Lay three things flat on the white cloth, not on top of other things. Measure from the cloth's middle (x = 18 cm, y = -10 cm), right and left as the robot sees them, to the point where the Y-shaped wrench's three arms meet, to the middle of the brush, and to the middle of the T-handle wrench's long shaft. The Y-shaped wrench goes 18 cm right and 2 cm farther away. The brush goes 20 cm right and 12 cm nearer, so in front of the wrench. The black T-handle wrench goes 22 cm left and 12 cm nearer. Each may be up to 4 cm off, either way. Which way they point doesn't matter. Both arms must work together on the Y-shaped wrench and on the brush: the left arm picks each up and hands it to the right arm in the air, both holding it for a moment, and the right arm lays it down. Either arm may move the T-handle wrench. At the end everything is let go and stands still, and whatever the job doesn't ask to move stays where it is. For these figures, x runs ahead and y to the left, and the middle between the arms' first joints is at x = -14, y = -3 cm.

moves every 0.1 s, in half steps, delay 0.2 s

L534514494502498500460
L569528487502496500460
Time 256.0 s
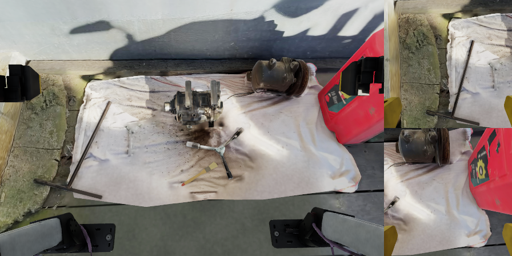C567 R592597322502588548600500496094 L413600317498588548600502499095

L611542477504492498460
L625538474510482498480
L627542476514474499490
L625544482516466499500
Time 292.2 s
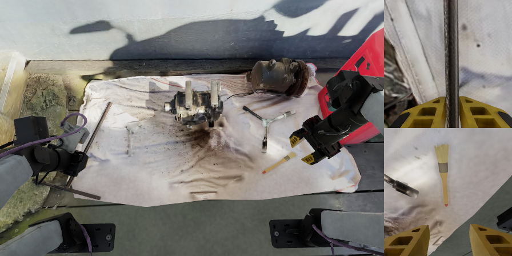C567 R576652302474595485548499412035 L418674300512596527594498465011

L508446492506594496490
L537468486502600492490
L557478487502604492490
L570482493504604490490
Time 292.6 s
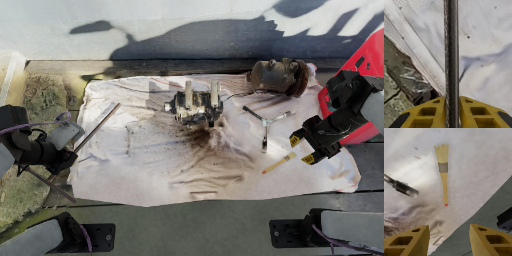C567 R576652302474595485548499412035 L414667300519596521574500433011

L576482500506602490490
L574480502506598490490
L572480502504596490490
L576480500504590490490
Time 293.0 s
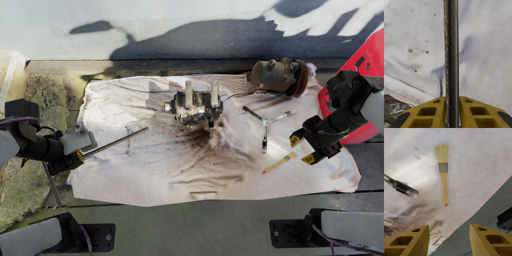C567 R576652302474595485548499412035 L422668300527596507532498405011

L582482496503584488490
L600492493503558488490
L615502492501532488490
L596524495500510490490
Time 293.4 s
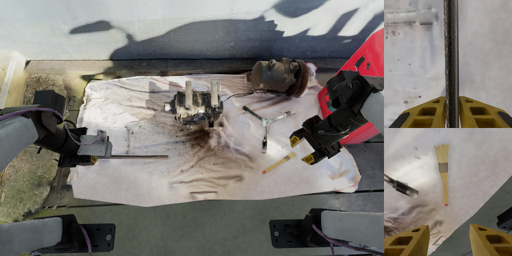C567 R576652302474595485548499412035 L432668301528596495488498401011

L568546497498496490490
L536548500496490490490
L522538507498490490490
L517514513502492490490
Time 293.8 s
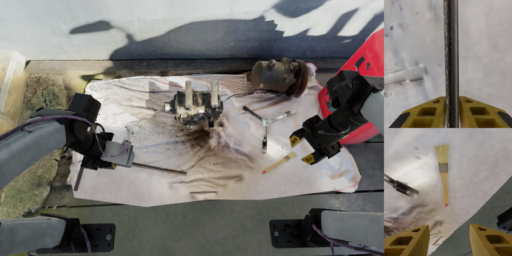C567 R576652302474595485548499412036 L443675299528596492480497402011

L513502511502494492490
L508498506502496496490
L508498502
L508496502
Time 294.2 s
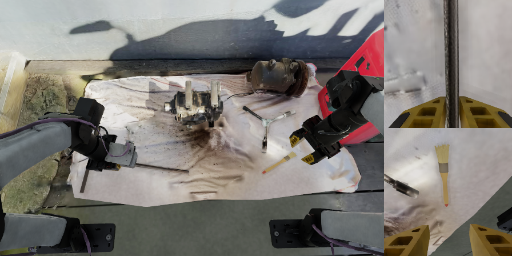C567 R576652302474595485548499412036 L444678300531595493482498402011

L506496500
L506496500
L506496500
L506496500
L504496500
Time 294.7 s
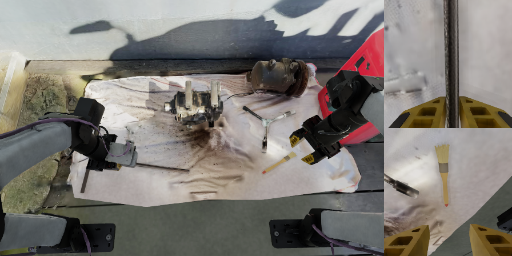C567 R576652302474595485548499412036 L444678300531595493483498401011

L504496500
L504498500
L504498500
L504498500
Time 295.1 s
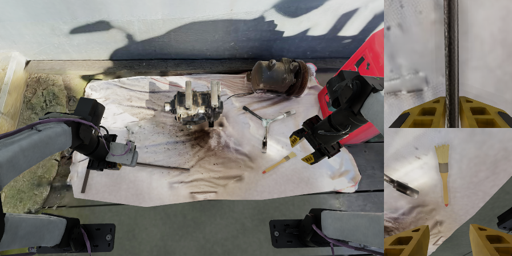C567 R576652302474595485548499412036 L445678300531595493484498401011

L504496500
L504498500
L504498500
L504498500
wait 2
L502498500500500498525
L502498500500500498525
L500498500500500500520
L492502496
L490504496498500506500
